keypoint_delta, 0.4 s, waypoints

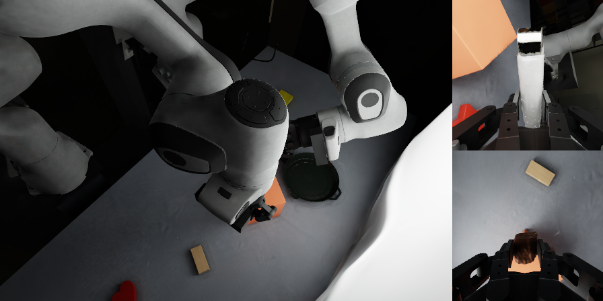R 34 551 203, 0 100 0, -80 0 61, 31. L 81 581 391, -93 36 -2, -35 -88 32, 25. Camera 701, 0 84 53, 100 0 0

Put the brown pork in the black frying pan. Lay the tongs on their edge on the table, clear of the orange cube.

R545499530474500520524500482 L543475542524558461512512494
